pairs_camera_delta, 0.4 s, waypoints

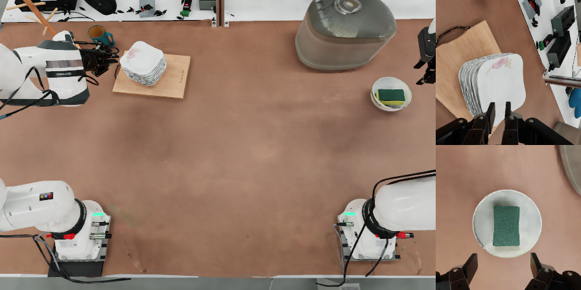R 766 -267 990, 1 37 93, 16 -92 36, 72. L -401 -336 1005, 43 -33 84, 42 -75 -51, 18. Camera 1032, -1 -36 -93

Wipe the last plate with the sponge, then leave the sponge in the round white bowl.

done
